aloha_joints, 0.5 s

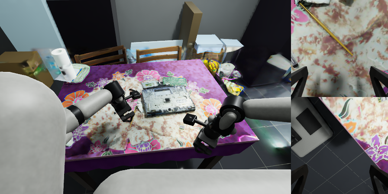R joints -53 56 -85 -112 57 51 4, 349 -177 129, 7 8 -99, 81 -59 0, 89. L joints -25 34 -40 -94 -5 60 -46, 522 165 89, 12 -18 -98, -82 -57 0, 90. Torso joints 720. Base. Camera 66 58 695, 69 0 -72, 0 -100 0
[-0.444, 0.589, -0.702, -1.637, -0.084, 1.054, -0.797, 1.00, -0.929, 0.981, -1.484, -1.946, 0.989, 0.899, 0.076, 0.99, 0.720, 0.000, 0.000, 0.000]

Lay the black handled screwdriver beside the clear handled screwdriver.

[-0.444, 0.589, -0.702, -1.637, -0.084, 1.054, -0.796, 0.99, -0.929, 0.981, -1.484, -1.946, 0.989, 0.898, 0.076, 0.99, 0.720, 0.025, -0.002, 0.000]
